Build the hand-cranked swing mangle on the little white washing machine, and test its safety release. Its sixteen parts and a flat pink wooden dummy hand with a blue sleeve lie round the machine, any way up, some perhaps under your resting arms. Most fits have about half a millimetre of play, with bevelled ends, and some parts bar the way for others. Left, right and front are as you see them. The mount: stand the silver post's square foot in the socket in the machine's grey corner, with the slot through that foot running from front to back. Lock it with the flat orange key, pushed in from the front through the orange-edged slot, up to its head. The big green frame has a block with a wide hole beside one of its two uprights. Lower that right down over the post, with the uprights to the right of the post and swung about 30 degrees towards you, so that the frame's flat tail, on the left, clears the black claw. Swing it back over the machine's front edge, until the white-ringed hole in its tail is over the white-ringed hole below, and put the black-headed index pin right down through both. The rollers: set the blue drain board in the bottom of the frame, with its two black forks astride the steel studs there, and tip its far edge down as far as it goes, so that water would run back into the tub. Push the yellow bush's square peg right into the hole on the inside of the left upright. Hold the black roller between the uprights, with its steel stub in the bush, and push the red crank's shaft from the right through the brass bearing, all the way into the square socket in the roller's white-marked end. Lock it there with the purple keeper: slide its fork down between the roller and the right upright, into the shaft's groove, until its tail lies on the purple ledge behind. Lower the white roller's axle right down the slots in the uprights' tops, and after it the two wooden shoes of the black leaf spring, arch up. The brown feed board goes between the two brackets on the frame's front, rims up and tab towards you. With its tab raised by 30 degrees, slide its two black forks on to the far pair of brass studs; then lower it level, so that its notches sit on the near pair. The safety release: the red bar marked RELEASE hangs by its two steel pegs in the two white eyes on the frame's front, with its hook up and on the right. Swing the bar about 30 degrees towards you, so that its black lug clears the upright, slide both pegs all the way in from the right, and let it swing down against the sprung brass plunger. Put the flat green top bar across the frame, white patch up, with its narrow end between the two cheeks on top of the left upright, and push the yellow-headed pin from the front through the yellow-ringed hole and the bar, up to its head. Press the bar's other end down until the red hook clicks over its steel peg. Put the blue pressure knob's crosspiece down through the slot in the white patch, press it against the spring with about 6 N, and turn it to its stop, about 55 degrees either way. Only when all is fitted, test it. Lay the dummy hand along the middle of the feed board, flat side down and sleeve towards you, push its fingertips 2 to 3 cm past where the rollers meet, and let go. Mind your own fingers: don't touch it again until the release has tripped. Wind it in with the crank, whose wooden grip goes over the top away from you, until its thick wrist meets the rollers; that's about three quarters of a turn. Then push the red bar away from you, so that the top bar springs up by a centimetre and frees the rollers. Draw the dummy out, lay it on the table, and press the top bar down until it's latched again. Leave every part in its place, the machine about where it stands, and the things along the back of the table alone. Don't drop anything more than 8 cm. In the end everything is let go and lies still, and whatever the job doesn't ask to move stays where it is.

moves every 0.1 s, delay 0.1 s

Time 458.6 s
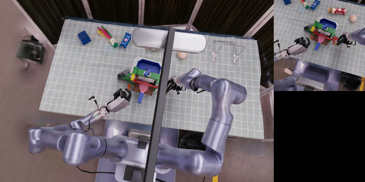C573 R542764327419549466515572568017e579650293 L483743324519547586595469496021e397705259

R500492499
R500492499
R500495500
R501495501
R501493501
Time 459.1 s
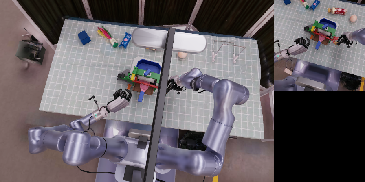C573 R542761327420549466515572568017e580648292 L483743324519547586595469496021e397705259

R501492501
R501492501
R501495501
R501495502
R502494503
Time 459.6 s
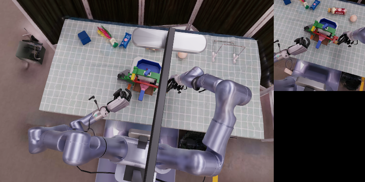C573 R542758327420549466515572568017e580646291 L483743324519547586595469496021e397705259

R502493504
R502493504
R502495503
R502496504
R502495505
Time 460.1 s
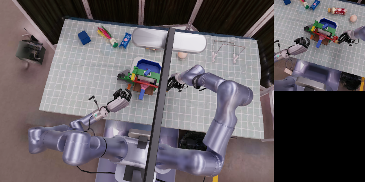C573 R542756328420549466514572568017e581646291 L483743324519547586595469496021e397705259

R502494507
R503494507
R502496505
R502497506
R503497507
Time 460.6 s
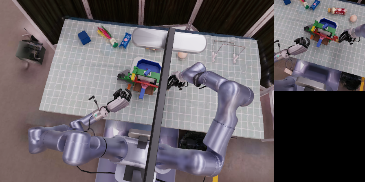C573 R543754330420549466514572568017e582646290 L483743324519547586595469496021e397705259

R503497508
R503497508
R502498506
R502499506
R500500500
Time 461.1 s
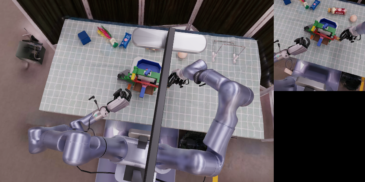C573 R543752333420549466515572568017e582646290 L483743324519547586595469496021e397705259

R500500500
hold
R501499502
hold
hold
R501499504
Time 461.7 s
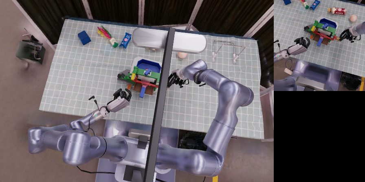C573 R543752332420549466515572568017e582646291 L483743324519547586595469497021e397705259

R502498507
R503498507
R503498506
R502499506
R502500507
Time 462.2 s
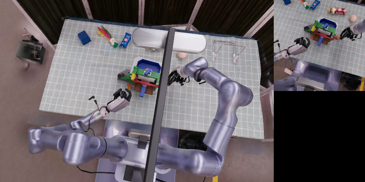C573 R544751335420549466515571569017e582648291 L483743324519547586595469497021e397705259

R502501507
R502501507
R502502507
R502503507
R501503506
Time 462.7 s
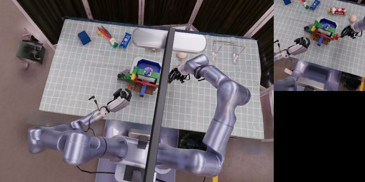C573 R545752339420549466515571569017e582650292 L483743324519547586595469497021e397705259

R501503506
R501504505
R501505505
R501505505
R501505505
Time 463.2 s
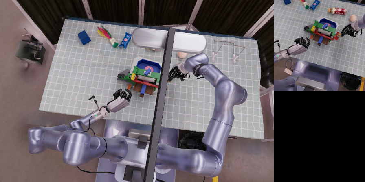C573 R546753342420549466515571569017e581653294 L483743324519547586595469497021e397705259

R501506504
R501506503
R500507503
R500507503
R500507502
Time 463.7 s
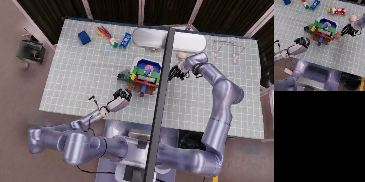C573 R546756344420549466515571569017e581657295 L483743324519547586595469497021e397705259

R500507501
R500508501
R500508501
R499508500
R499508499
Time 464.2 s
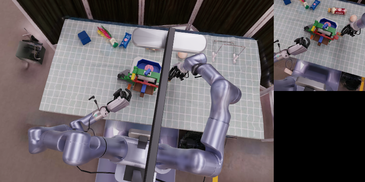C573 R546759345420549466515571569017e580659296 L483743324519547586595469497021e397705259

R499508499
R499508499
R499506499
R499503499
hold
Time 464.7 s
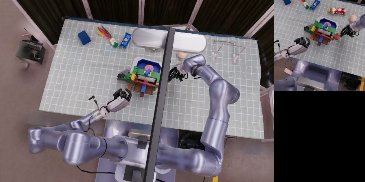C573 R546762344420549466515571568017e580661296 L483743324519547586595469497021e397705259

hold
hold
R499500500500499500529
R499500500500499500529
R500500500500500501519
R500500499500500500506
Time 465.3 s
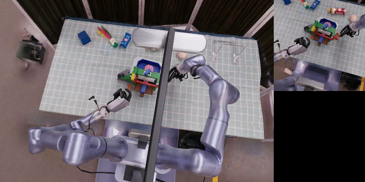C573 R546763344420549466514571569033e580661296 L483743324519547586595469497021e397705259

hold
hold
hold
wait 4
R506497503 L514504502500500500487
R511493506 L529507504500500500487
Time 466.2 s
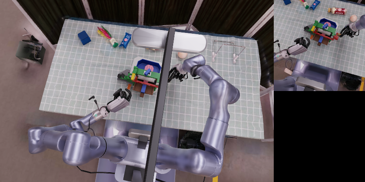C573 R546762344420549465514571569035e580661296 L484743324518547586595469497017e398706260

R512492506 L531507504
R512482502502500498500 L526506508500500500505
R514472499503499496500 L525506513
R510477500503498496500 L518504510
R507476496505497494500 L509501512
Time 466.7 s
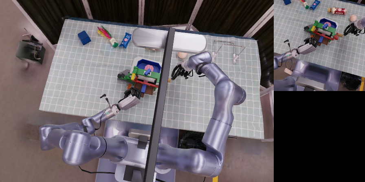C573 R552754346422553466516569571035e582655294 L498747328518547586595469497005e404714263

R505471490507496491500 L505501517
R504471493507496491500 L504500516
R505472491507495490500 L503500507
R506473489508495488500 L501500502
R503480494506496491500
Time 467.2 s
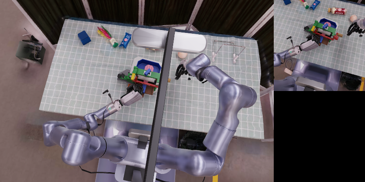C573 R555741341433568469522558579035e579638287 L500747333518546587595469497005e407715267

R502484494506495491500
R504486492507496490500
R502487492506495492500
R502491492506495491500
R502493492507496490500
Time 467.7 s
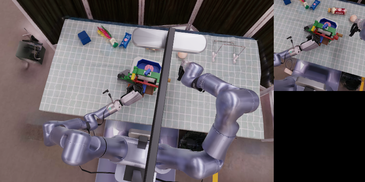C573 R557734338446580475525544586035e572628280 L500747333518547587595469497005e407715267

R501494492506495491500
R502497495503497494500
R502501496502497495500
R501504495504498494500
R500505493504497493500
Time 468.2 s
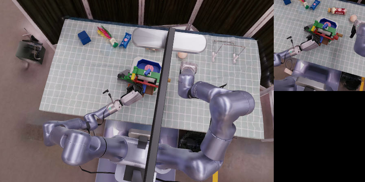C573 R557732336457588480526533591035e566624278 L500747333518547586595469497005e407715267

R500505492504496492500
R501504495503497494500
R501502497500498497500
hold
hold
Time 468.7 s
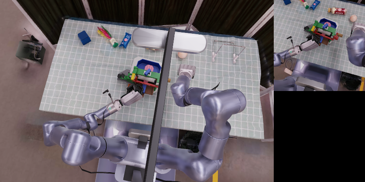C573 R557734333465592483525527593035e562624279 L500747333518547586595469497005e407715267

hold
hold
L501501502
L502501505
L502501507
L502501506
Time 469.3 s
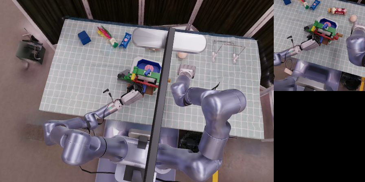C573 R557734333465592483525527593035e562624279 L500747335518547586595469497005e407715268

L502501506
L502500507
L501499504
L501499502
hold
